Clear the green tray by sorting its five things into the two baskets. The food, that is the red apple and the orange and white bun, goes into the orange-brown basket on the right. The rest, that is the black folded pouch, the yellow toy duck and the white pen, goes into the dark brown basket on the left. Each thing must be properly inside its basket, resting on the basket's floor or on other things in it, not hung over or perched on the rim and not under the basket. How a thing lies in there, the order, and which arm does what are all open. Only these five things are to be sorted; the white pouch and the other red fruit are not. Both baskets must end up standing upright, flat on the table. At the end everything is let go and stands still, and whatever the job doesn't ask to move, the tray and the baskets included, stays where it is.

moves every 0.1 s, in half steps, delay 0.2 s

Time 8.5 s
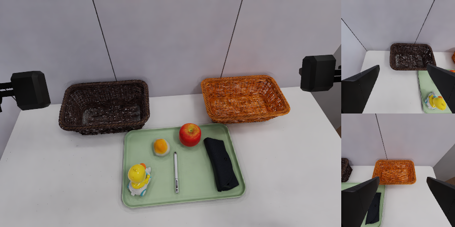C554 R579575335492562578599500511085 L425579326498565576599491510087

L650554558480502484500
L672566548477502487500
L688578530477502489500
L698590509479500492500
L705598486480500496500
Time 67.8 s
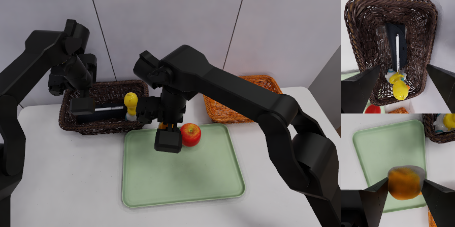C554 R499623325487599503507498600047 L435627363494595530490470595085

R505480493
R507476491
R509476493
R504488496
hold
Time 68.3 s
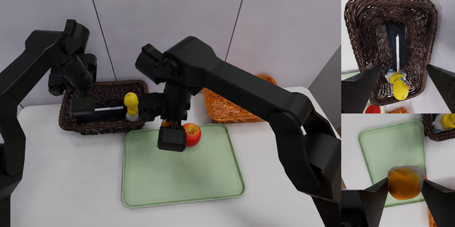C554 R501617323487599503507498600047 L435627363494595530490470595085

hold
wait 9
R510506517500508502500
R541520563500532502500
R587540619500564502500
R633558656498588500500
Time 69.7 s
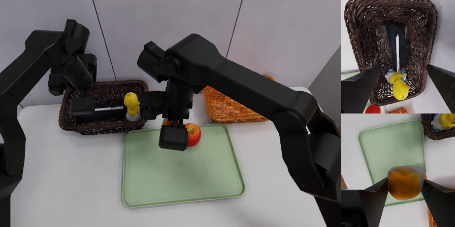C554 R503617325486599504511498599047 L435627363494595530490470595085

R670568665498600502500
R694570653498604502500
R693564625500596502500
R667554590500578502500
R605534550500548502500
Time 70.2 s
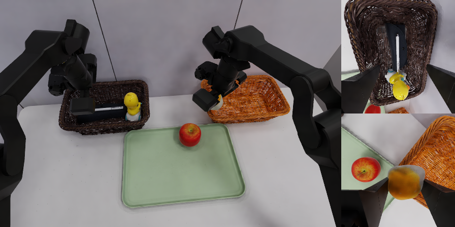C554 R540632361492599512578498562047 L435627363494595530490470595085

R542514519500520502500
R506502503
R496500500
hold
hold
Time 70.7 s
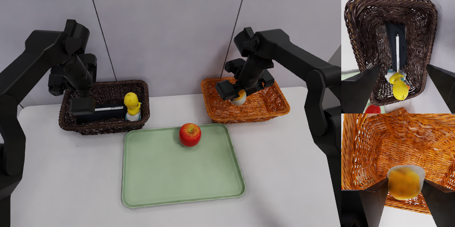C554 R557639370496599514593499537047 L435627363494595530490470595085

hold
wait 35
R500514502
R498524504
R497532506
R498526504
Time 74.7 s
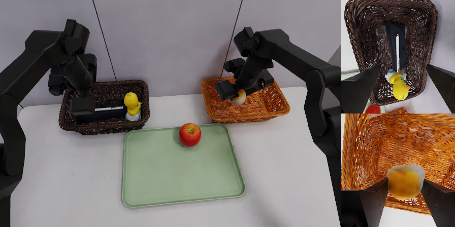C554 R557640371496599514593499537047 L435627363494595530490470595085

R499522506498500500500
R497526506
R497530506
R498524504
R498524504
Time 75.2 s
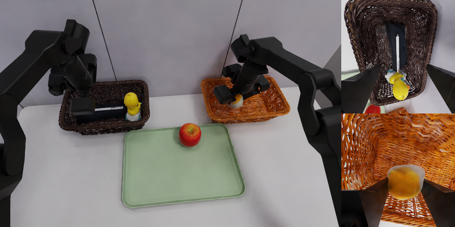C554 R557647372496599513593499537047 L435627363494595530490470595085

R497526506
R497530508
R499524506
R498520504
R498518504
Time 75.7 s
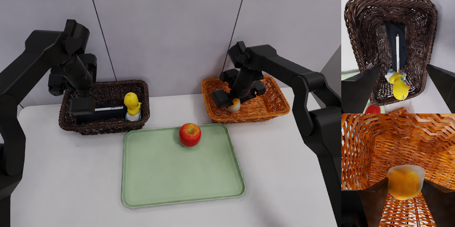C554 R556653373496599513593499537047 L435627363494595530490470595085

R498516504
R500512502
R500504502498500500516
R500502502498500500516
R498502500500500500510
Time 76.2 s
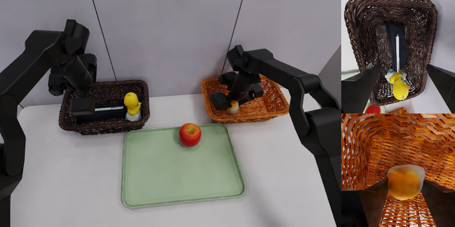C554 R556656374496599513593499537049 L435627363494595530490470595085

hold
R500488498
R502474498
R500468498
R500470498504500500500
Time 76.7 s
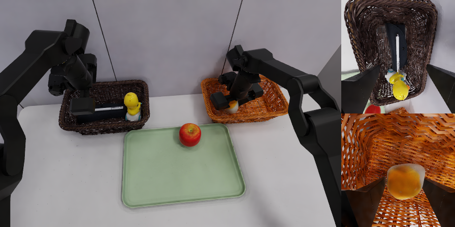C554 R556656374496599512593499537062 L435627363494595530490470595085

R500470498
R500470498504500500500
R500470498506500501500
R500476498
R500478496504500500524
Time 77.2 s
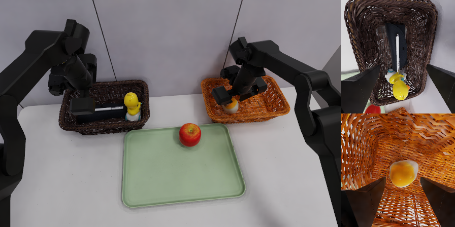C554 R556648373495599514593499537062 L435627363494595530490470595085

R502474496504500500524
R500472496504500500513
R500470498
R500470496504500500500
R500476498
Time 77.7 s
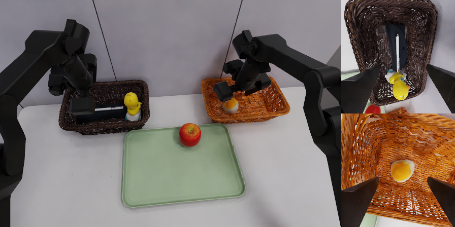C554 R556641373495598518593498537086 L435627363494595530490470595085

R500478496504500500500
R500474496
R500468496504500500500
R500468498506500503500
R500472496
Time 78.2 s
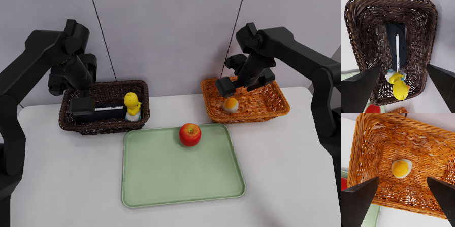C554 R557634372494598521593498537085 L435627363494595530490470595085

R498478498504498500500
R500476498
R500474496
R500476496
R500486498
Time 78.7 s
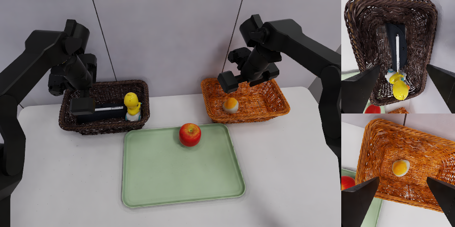C554 R557628372493597524593497537085 L435627363494595530490470595085

hold
hold
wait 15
R479506492496498500500
R418520462491490495500
R352536422485480490500
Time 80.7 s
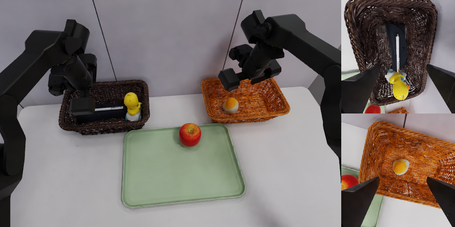C554 R556626371493597524593497537085 L435627363494595530490470595085

R314546386484474486500
R320546366484472482500
R357540375486476482500
R413524413493484487500
R468510466498494496500
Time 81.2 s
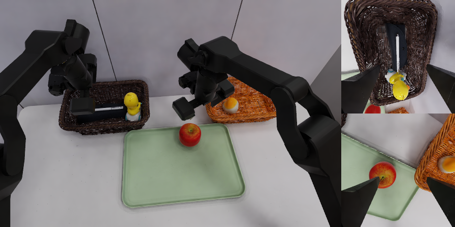C554 R520634347501599511583493555085 L435627363494595530490470595085

R495502495
hold
hold
hold
hold
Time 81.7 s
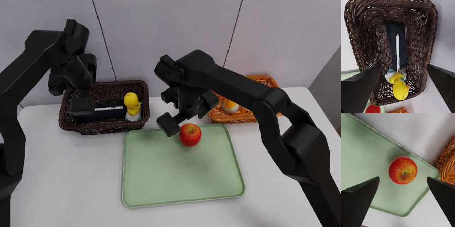C554 R513636340505599510580491559085 L435627363494595530490470595085

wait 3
R502512498
R506524501498500498500
R508530501
R506522503
R504524500498500498500
R504528500
R504532500496500498500
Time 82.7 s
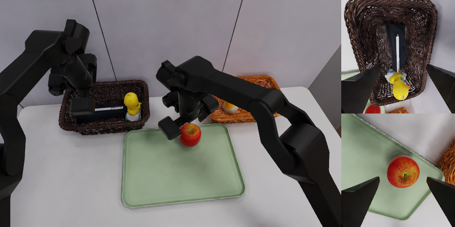C554 R514641340505599509580490559085 L435627363494595530490470595085

R504524500
R504522500
R504528500
R502530502
R502526500
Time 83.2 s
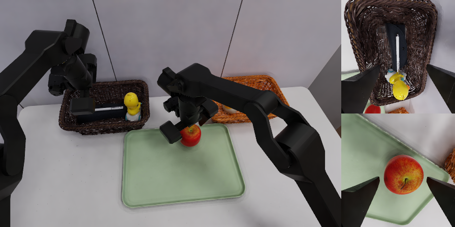C554 R515648340507600507580490559085 L435627363494595530490470595085

R502520500
R502518500
R502516500
R502510500
R500506500500500500494
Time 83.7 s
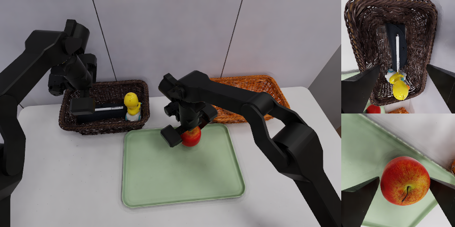C554 R515653340507600507580490559085 L435627363494595530490470595085

R502506500500500500494
R500502500500500500488
R500502498498500500488
R500500500500500500494
R500500500500500500488
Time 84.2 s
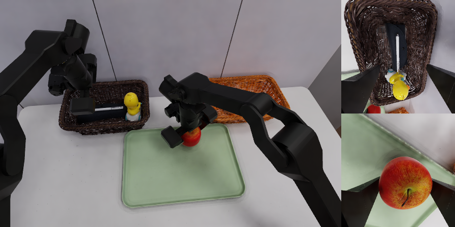C554 R515654340507600507580490559076 L435627363494595530490470595085

R502490500500500500494
R500476502500500500494
R500482500500500500488
R502480500500500500494
R504476500502500500494
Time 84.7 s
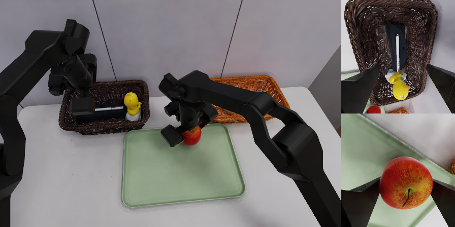C554 R515652340507600507580490559072 L435627363494595530490470595085

R504468502504500502494
R504468502504500502504
R504470502
R504470502502500502500
R502478502
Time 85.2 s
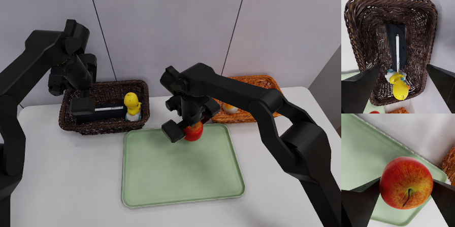C554 R516646341506599509580490559071 L435627363494595530490470595085

R504480502
R506476503502500500500
R507470505504500500500
R507468505
R507470505504500502500
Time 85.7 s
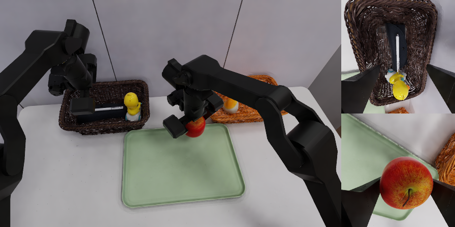C554 R517640341505599510580490559071 L435627363494595530490470595085

R507470505
R506480503
R506480503502500502500
R509478505
R511472507504500502500
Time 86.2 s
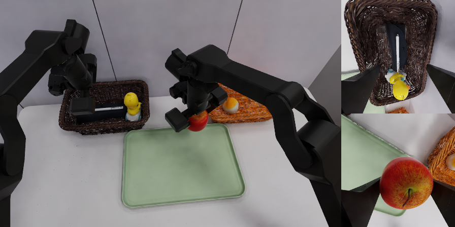C554 R519633343503599512580490559071 L435627363494595530490470595085

R511472507
R509472505504500502500
R511472505
R508480503
R509480505
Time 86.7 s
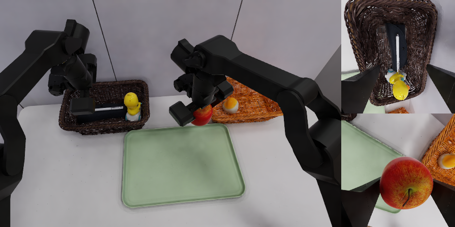C554 R521627344501599515581490558071 L435627363494595530490470595085

R509478505
R509478505
R506490503
hold
hold
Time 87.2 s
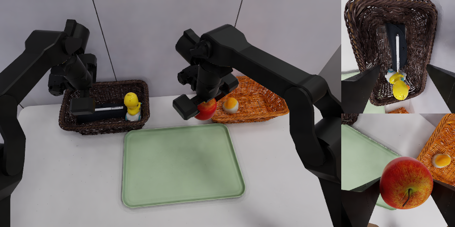C554 R523622346501599515581490558071 L435627363494595530490470595085

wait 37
R513504510
R548514540502502498500
R596526574
R644538595500502496500
R676544599501502494500
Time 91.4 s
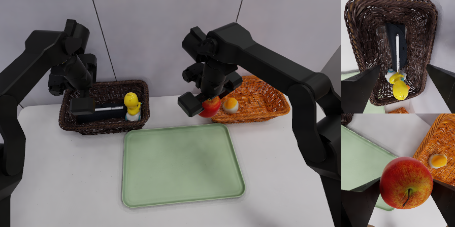C554 R529624350501599515581490558071 L435627363494595530490470595085

R687544586501504494500
R679542567499502494500
R648534543
R594522523500500498500
R537508508
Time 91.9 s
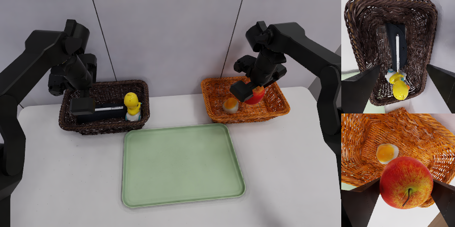C554 R572634371506599515582487556071 L435627363494595530490470595085

R504502500
hold
hold
hold
hold
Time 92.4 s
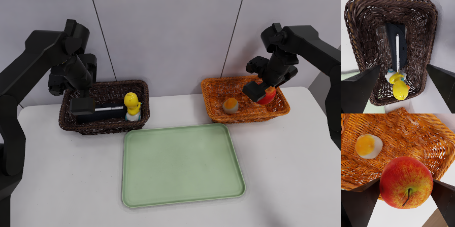C554 R580637372506599515582487556071 L435627363494595530490470595085

hold
R500512502
R501524506
R501528506498500500500
R501530506
R499528508498500500500
R501528508
R501528508
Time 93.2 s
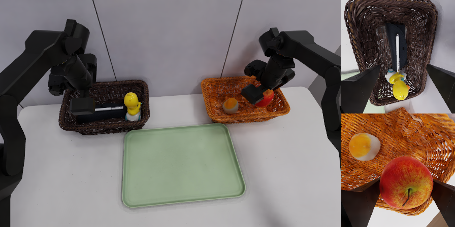C554 R580642374506599514582487556071 L435627363494595530490470595085

R501530508
R499530508
R501524506
R501520506
R502516504
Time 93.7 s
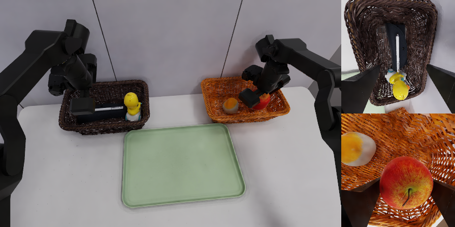C554 R580649375506599513582487556071 L435627363494595530490470595085

R500514504
R500506502498500500515
R500502502498500500515
R500498500500500500510
hold
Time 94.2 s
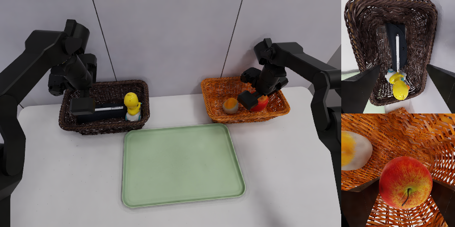C554 R580652376506599513582488556082 L435627363494595530490470595085

R500490498
R498476498
R498482500
R498482500502500500500
R498478498504500500500
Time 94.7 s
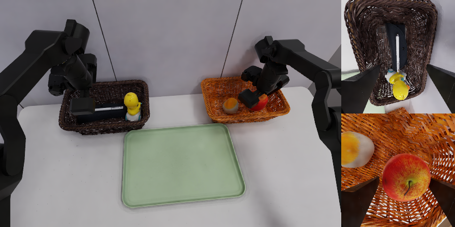C554 R580649376506599513582488556086 L435627363494595530490470595085

R498472496504500500500
R498472496504500500500
R498472496506500501500
R498480496
R498480498
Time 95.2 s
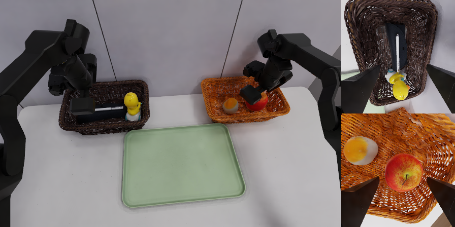C554 R580643375506599516582486556086 L435627363494595530490470595085

R498476498504500500500
R498470496
R498470496506502499500
R498470496
R496480498504500500500
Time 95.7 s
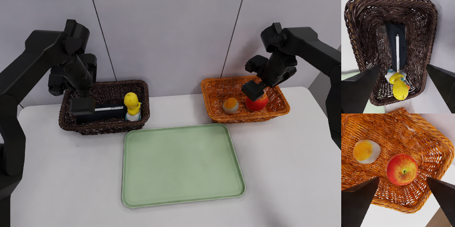C554 R579636374505598519582485556086 L435627363494595530490470595085

R498480498
R498476498
R500476498
R500488498
hold
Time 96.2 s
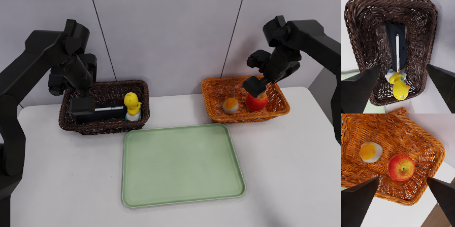C554 R579630374506597522582483555086 L435627363494595530490470595085

hold
hold
hold
hold
hold
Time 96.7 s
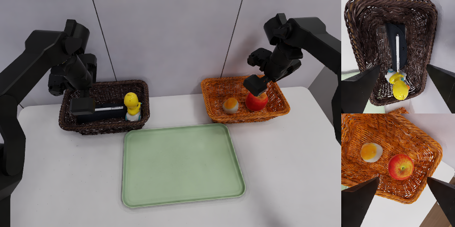C554 R579630374506598521582483555086 L435627363494595530490470595085

hold
hold
hold
hold
hold
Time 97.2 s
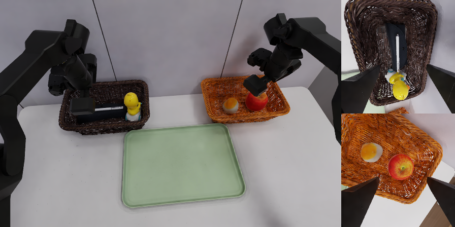C554 R579630374506597521582483555086 L435627363494595530490470595085

hold
hold
hold
hold
hold
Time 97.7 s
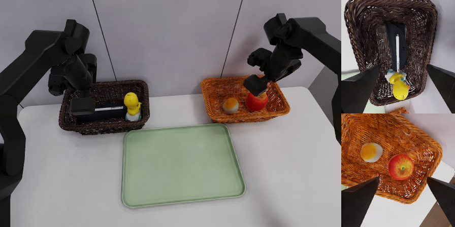C554 R579629374506597522582483555086 L435627363494595530490470595085

done
